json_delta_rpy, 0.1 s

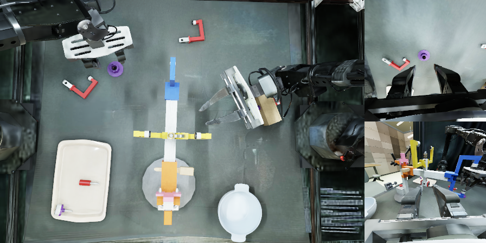R 47 -87 156, -45 89 11, 89 45 4, 27. L 194 159 72, -2 -1 -100, 25 -97 0, 50. Camera -3 -2 699, 7 -5 -100, 0 -100 5

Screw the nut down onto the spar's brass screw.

{"right": {"grip": 0.40}, "left": {"position": {"x": 0.7, "y": 0.0, "z": -5.8}, "rotation": {"roll": 0.0, "pitch": 0.1, "yaw": -0.4}}}
